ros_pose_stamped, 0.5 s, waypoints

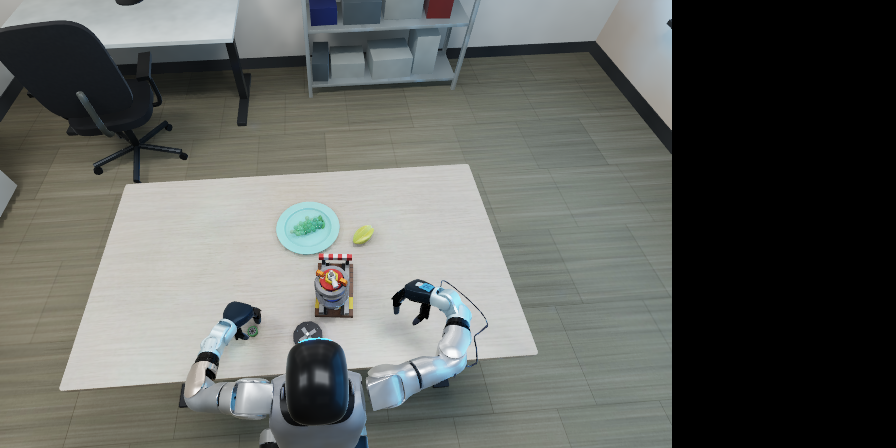R 225 -258 143, -66 51 -56, 63 77 -4, 46, tips -56 54 113, -54 110 120, -62 49 36. L 265 224 31, -13 -14 -98, 81 -58 -3, 46, tips 4 54 125, 5 109 132, 42 42 54. Camera -154 -32 1215, 56 -3 -83, -7 -100 -1
right_pose: {position: {x: 0.2254, y: -0.2581, z: 0.1433}, orientation: {x: -0.308, y: -0.827, z: -0.140, w: 0.449}}
right_gripper: {position: 0.0461}
right_thumb: {thumb_x: -0.0563, thumb_y: 0.0545, thumb_z: 0.1130}
right_index: {index_x: -0.0543, index_y: 0.1099, index_z: 0.1204}
right_middle: {middle_x: -0.0620, middle_y: 0.0488, middle_z: 0.0359}
left_pose: {position: {x: 0.2652, y: 0.2236, z: 0.0305}, orientation: {x: 0.884, y: 0.457, z: -0.091, w: 0.033}}
left_gripper: {position: 0.0459}
left_thumb: {thumb_x: 0.0041, thumb_y: 0.0536, thumb_z: 0.1247}
left_index: {index_x: 0.0045, index_y: 0.1089, index_z: 0.1317}
left_middle: {middle_x: 0.0418, middle_y: 0.0418, middle_z: 0.0541}

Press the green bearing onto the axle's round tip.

right_pose: {position: {x: 0.2283, y: -0.2591, z: 0.1501}, orientation: {x: -0.305, y: -0.832, z: -0.153, w: 0.438}}
right_gripper: {position: 0.0432}
right_thumb: {thumb_x: -0.0564, thumb_y: 0.0539, thumb_z: 0.1130}
right_index: {index_x: -0.0544, index_y: 0.1103, index_z: 0.1204}
left_pose: {position: {x: 0.2639, y: 0.2244, z: 0.0145}, orientation: {x: 0.887, y: 0.453, z: -0.085, w: 0.029}}
left_gripper: {position: 0.0512}
left_thumb: {thumb_x: 0.0039, thumb_y: 0.0545, thumb_z: 0.1246}
left_index: {index_x: 0.0045, index_y: 0.1086, index_z: 0.1317}
